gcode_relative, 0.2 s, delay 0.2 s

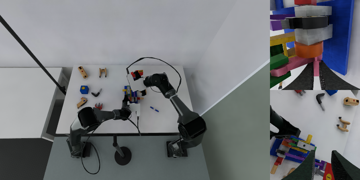R 324 -33 265, 30 59 -75, 74 36 57, 26. L 326 15 43, 74 3 -68, -67 -4 -74, 11. Camera -120 -36 980, 50 -1 -87, 0 -100 1

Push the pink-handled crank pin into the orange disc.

T2 G91 G1 X3.8 Y0.0 Z-1.4 A0.1 B0.1 C0.2 S0.0
